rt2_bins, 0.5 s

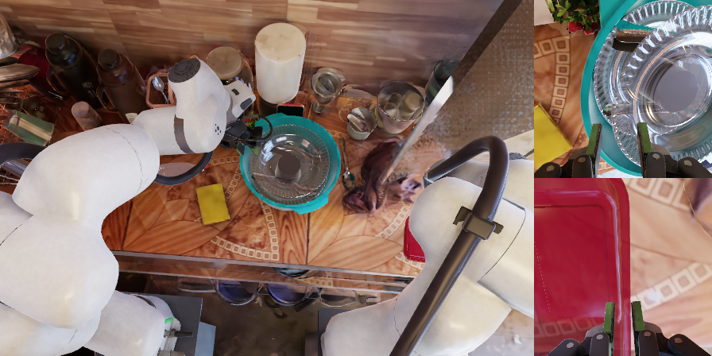R 334 -533 56, -8 2 -100, 99 -7 -8, 19. L 447 43 197, 0 -32 -95, -2 -95 32, 36. Camera -15 -36 1150, 37 2 -93, 8 -100 1

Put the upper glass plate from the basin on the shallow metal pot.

0 128 128 128 129 128 128 157 128 127 128 128 128 128 153
